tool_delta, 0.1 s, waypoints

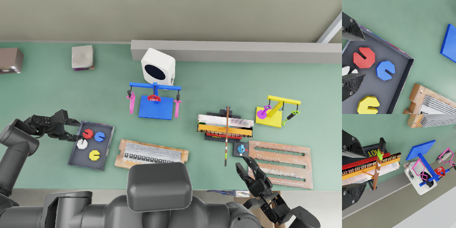R 320 1124 252, -43 25 86, 38 -82 43, 48. L -422 1207 409, 54 83 17, 30 0 -95, 60. Camera 1278, 1 92 38, 100 -1 0

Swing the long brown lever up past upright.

R525456490512512466501 L500500500501500500501
